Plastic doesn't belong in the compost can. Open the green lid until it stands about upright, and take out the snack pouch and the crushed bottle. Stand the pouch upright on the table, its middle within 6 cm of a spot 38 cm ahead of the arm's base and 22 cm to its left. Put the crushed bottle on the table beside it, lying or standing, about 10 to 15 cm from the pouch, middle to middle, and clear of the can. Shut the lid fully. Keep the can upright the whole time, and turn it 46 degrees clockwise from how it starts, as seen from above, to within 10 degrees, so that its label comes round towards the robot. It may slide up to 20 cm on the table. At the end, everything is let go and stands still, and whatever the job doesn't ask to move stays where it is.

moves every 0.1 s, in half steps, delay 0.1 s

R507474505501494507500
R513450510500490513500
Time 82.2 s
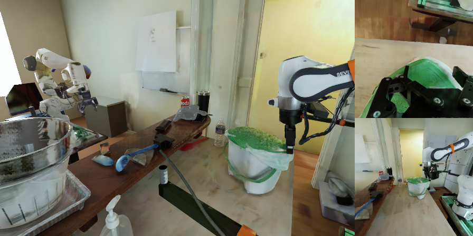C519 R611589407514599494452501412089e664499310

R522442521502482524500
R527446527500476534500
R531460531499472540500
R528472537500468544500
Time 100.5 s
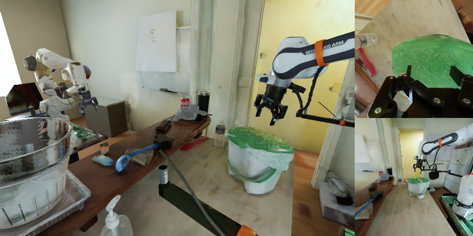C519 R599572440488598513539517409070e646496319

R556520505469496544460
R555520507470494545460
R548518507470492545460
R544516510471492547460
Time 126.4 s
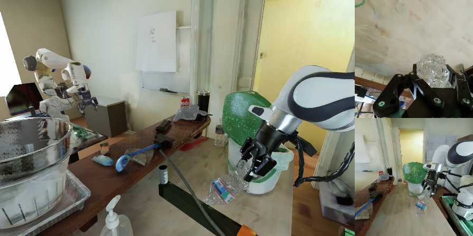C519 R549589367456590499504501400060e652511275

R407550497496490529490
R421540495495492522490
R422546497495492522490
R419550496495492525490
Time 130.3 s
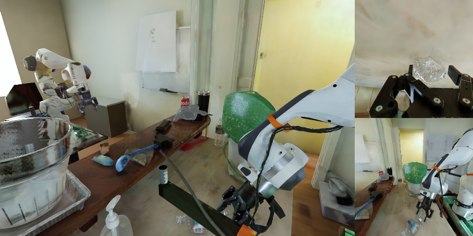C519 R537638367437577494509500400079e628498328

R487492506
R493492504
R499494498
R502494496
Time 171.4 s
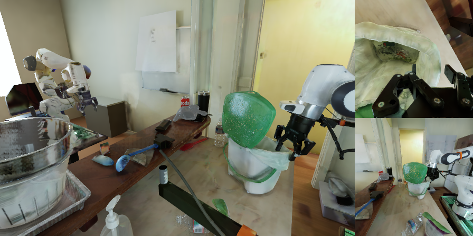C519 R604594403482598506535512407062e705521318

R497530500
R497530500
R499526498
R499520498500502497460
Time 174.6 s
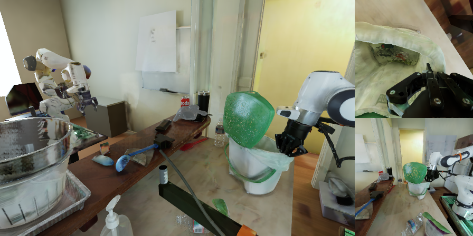C519 R602598402484598507527512404005e702519318

R458484467501546502495
R455484470501546502495
R451484475501546502495
R451484478501548502495
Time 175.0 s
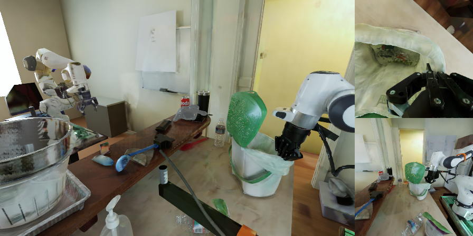C519 R596598396486598511504512401005e699516315

R448484484500548500495
R447484486500548500495
R447484489500546500495
R452482495500540500495
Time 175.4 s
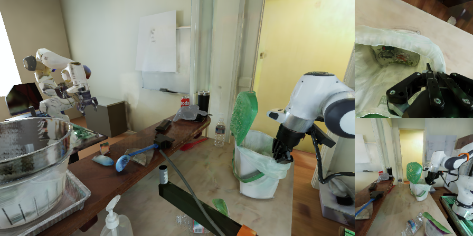C519 R589598392489598515480512403005e694512314

R457482499498534501495
R461484503498528501495
R465484505500522500495
R465484505500520500495
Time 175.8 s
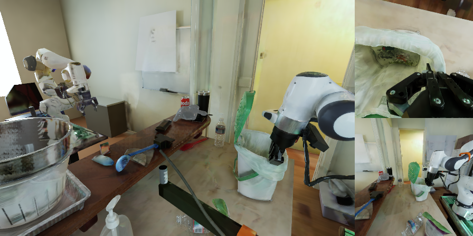C519 R585599391492598516463512408005e688508315

R467486504500518500495
R474490506500512500495
R481496505
R485496504
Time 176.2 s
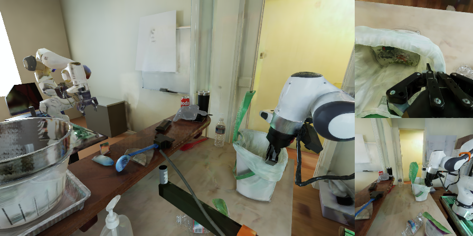C519 R582599391493598517454512412005e684506315

R488496505
R488496505
R488496505
R488496505
R490496503
R490496503
R490496503
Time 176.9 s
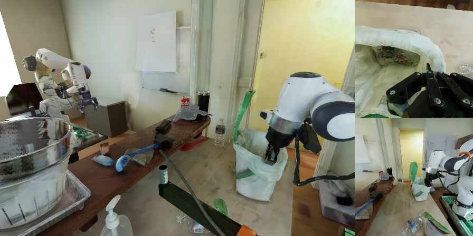C519 R581599391493598517454512412005e684506315

R491496502
R494496502
R497496500
hold
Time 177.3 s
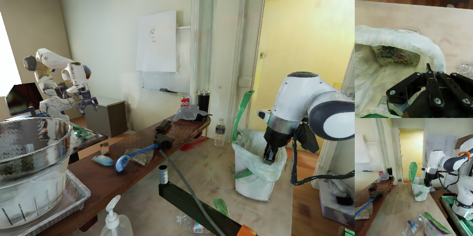C519 R580598392493598517453512413005e682505315

hold
hold
hold
R502498499500496500540
R502498499500496500540
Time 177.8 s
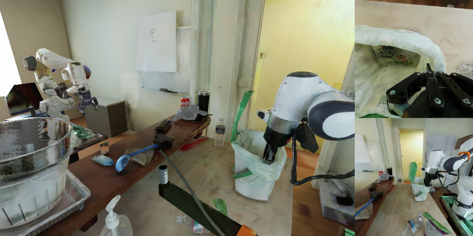C519 R580598392493598517454512412006e681504315

R502498499500498500540
R502498499498500501535
R502498499498502501526
R502498499498502501518
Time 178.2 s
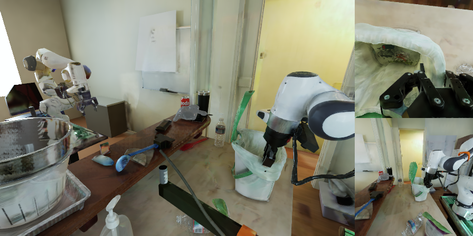C519 R580598392493598517455512412037e681504315

R502498499500500500509
hold
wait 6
R506454501
R509408505
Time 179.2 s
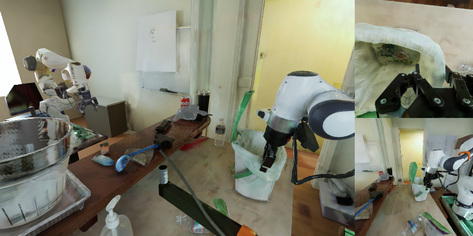C519 R580598392493598517455512412050e682505315

R509366514501500504460
R504344520500498510460
R500344531504496520460
R496350542504492527462
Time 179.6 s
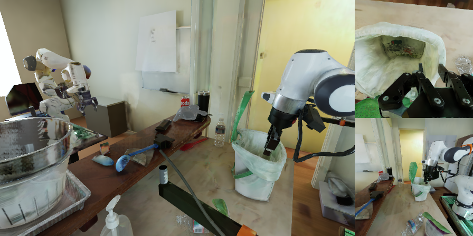C519 R582580395490598518454512412033e687507313

R495356551505490535471
R497360557505490537480
R494362559505490537490
R490360560505490537500
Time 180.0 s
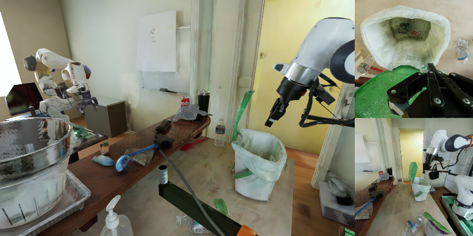C519 R583558404473594522455508411000e693511313

R481362562506490539500
R474366566506490539500
R449386576508490538500
R425404585510492534500
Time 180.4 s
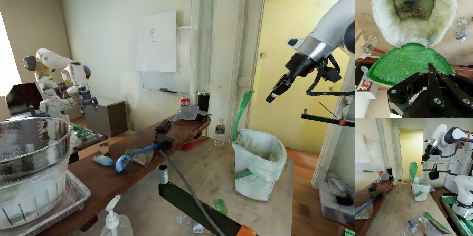C519 R583537413454586523458502409000e696514316

R408434583510496528500
R400456583509498521500
R399470578510498518500
R420480560507500512500
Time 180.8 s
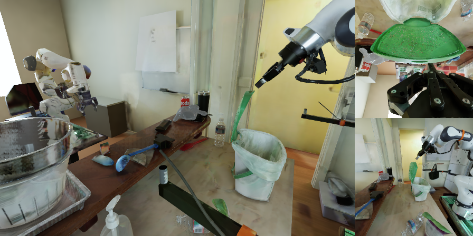C519 R574527423440576525460499408000e694512324

R425498557508500509500
R425514554508500509500
R430540547505500506500
R435560538
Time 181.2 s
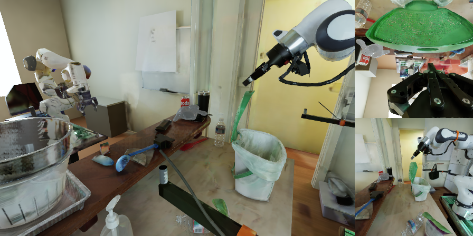C519 R564528431436572527460499408000e689509330

R466562518
R493554501
R526538484
R549528475505498503500
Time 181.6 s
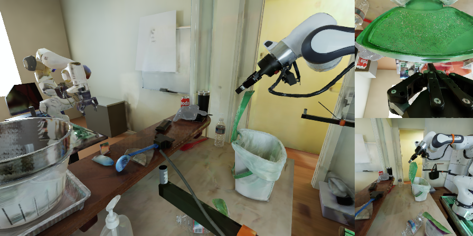C519 R561536433436572527460498409000e687508332

R570524466505498503500
R580526455507498502500
R583534450506498498500
R585542446502498493500
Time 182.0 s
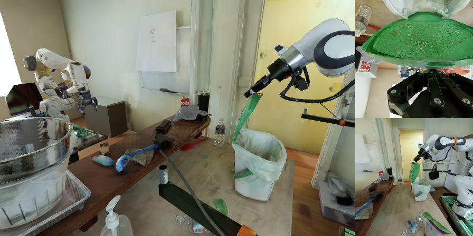C519 R573540430435571527459498409000e695513326

R569540451502498493500
R566546454499498486500
R565554457497498477500
R559552462494498474500
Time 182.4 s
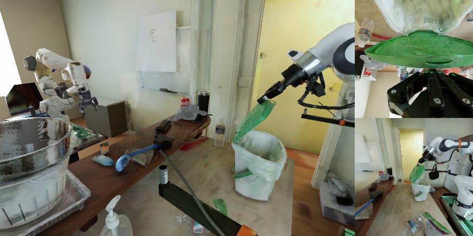C519 R583545425438574525460497408000e701518319

R559560467494500471500
R558566470493500469500
R552566475494500471500
R546574478495500468500
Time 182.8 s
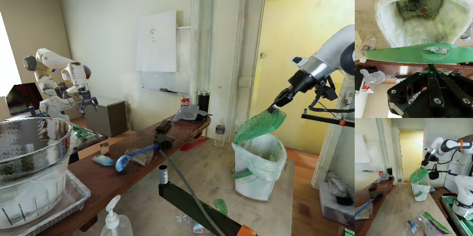C519 R592553420447582520461497408000e702519315

R545580479493500467500
R539578484495500468500
R531586490495502468500
R526592497493502467500
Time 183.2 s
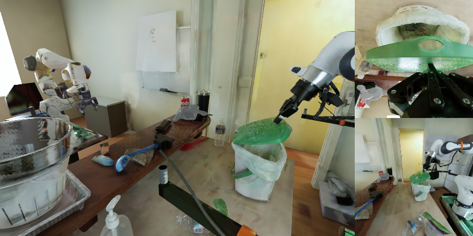C519 R598564416458589515461497408000e701518313

R520584499495502468500
R514580504494502471500
R510572510495502475500
R509564511498504478500
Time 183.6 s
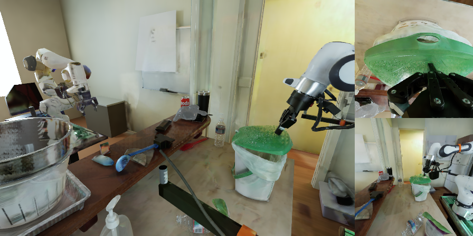C519 R600575414469594510462497408000e697515314

R507556512500504484500
R506548513502504490500
R503540516503504495500
R500534516505504496500
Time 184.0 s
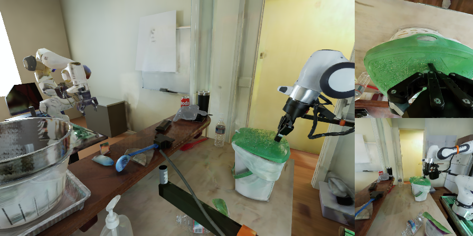C519 R601582414475596508462497408000e694512315

R500530516506504498500
R497528515506504498500
R497528515506504498500
R497528515506504498500
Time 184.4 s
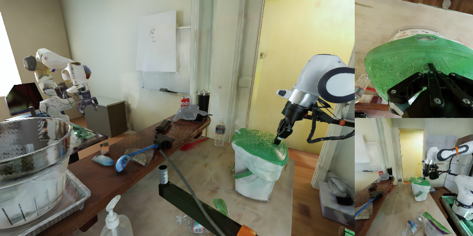C519 R601585414475597508462497408000e693511316

R499522514506504498500
R500518516506504498500
R501512514506504498500
R501512514506504498500
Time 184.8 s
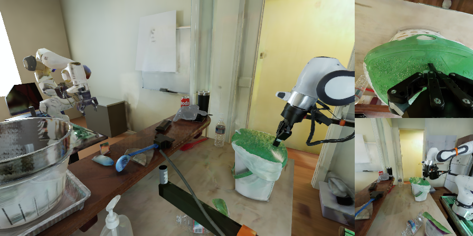C519 R600587414475597508461498408000e693511316

R501512514506504498500
R501512514504504499500
R500512510
R501512507
R501512504
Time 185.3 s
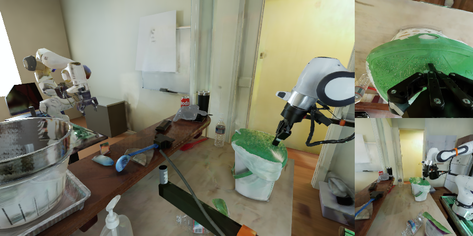C519 R600587415475596510461499408000e693511316

R500512503
R500512503
R500512503
R504488499500500497540
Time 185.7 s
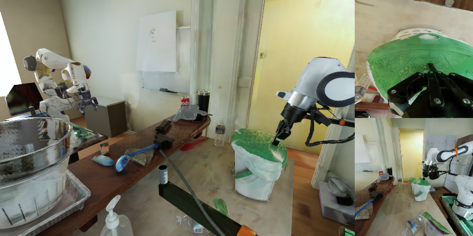C519 R600587416475596510461499408000e693511316

R510462497502500499540
R535434486504500505540
R561408473505500512540
R581388460506500516540
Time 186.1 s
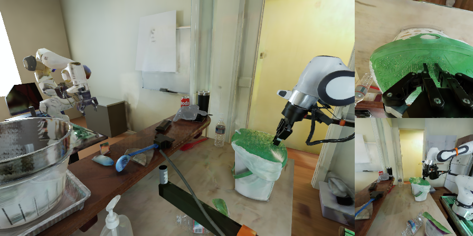C519 R602584416475596511460500408024e694512314

R593378449508498519540
R594378441509494524540
R591380438509492524540
R561412448507492518534
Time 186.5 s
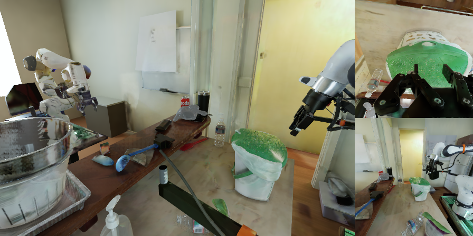C519 R615570413468593516457501410059e702522303

R533440458503492513525
R507466468499492506516
R497480474497490503508
R494484477497492500500
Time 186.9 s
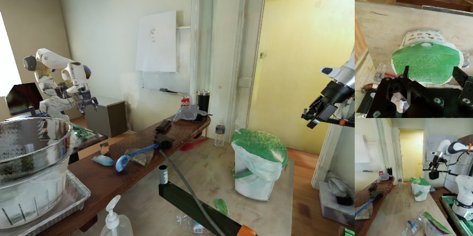C519 R622563410462591519457501410088e707531296

R492484478497492500500
R496484483498492501500
R500486490
R503490495
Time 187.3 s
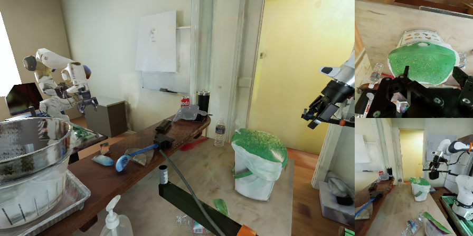C519 R621562407462591517460501409088e707531296

R502492499
hold
hold
hold
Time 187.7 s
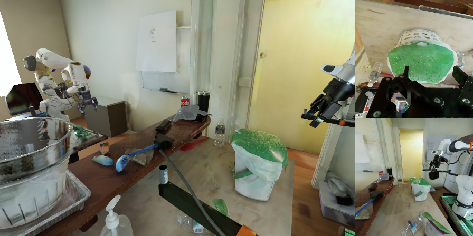C519 R621561407461591517461500408088e707531295

hold
hold
hold
hold
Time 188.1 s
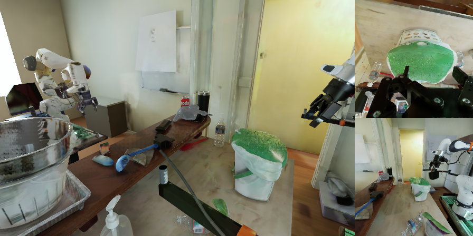C519 R621561407461591517461500408088e707531296

hold
hold
hold
hold
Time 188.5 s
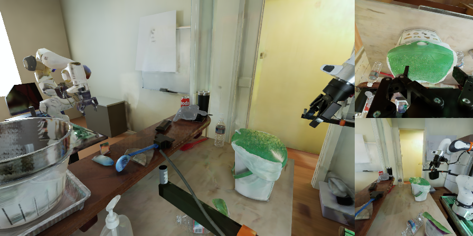C519 R621561407461591517461500408088e707531296

hold
hold
hold
hold
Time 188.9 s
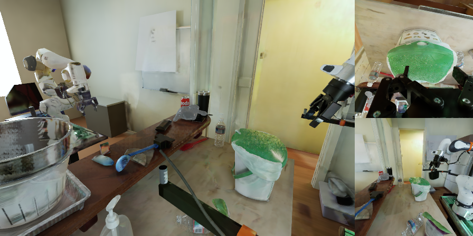C519 R621561407461591517461500408088e707531296

done
